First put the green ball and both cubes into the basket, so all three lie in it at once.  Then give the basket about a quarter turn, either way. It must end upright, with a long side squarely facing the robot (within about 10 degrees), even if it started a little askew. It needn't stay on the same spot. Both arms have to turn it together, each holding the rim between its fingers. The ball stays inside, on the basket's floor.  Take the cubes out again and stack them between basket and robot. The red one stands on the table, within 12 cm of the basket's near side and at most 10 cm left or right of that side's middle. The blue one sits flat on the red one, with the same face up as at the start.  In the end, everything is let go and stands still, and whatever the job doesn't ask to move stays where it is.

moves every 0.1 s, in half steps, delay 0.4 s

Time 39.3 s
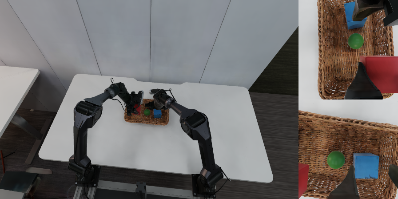C555 R515742400499597526600500504062 L482738394542591497490501401050

hold
L508498479
L517496457502498498490
L525498438
L531500434504494496490
L535498435504492496490
L535498433504492496490
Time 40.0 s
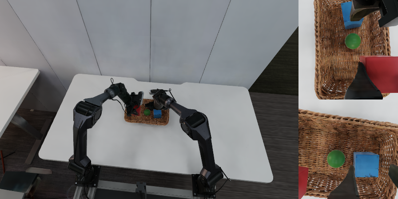C555 R515742399500597525600499504062 L482738391541591495489499401050

L535500433504492496490
L533500433504492496490
L533502433504492496490
L533504433504492498490
R500524500 L530526442502492498490
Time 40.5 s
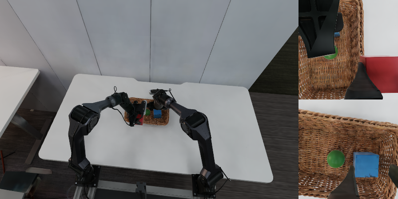C555 R515742399500597525600499504062 L487737376541591494489499401050

R500548498 L526548452502492498490
R500564498 L518570477502494498490
R500570498 L512582497504496498490
R498558500 L505592508502498500490
R498546502 L499594508
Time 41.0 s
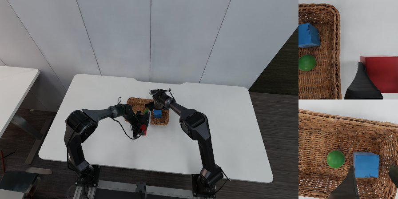C555 R515743399500597525600499504062 L493739358541591495491499400050

R500526504502500504495 L496582506502498502490
R500512504502500504495 L494570506
R500504504502502504460 L497540510502498502519
R502502502500502502460 L499518510504498502519
R502502502500502502460 L499506510504498502516
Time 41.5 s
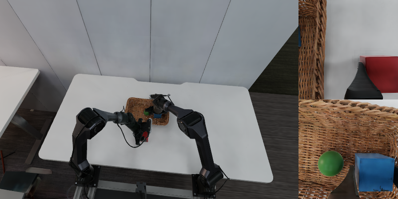C555 R515754399501597525600498504062 L495753355543590495493498400050

R502502502500500502460 L499504512
R500462504502500504460 L501464512504498500500
R498422504504500504490 L501426512
R498384498 L486400507504496500500
R498360494 L472392498502494502500
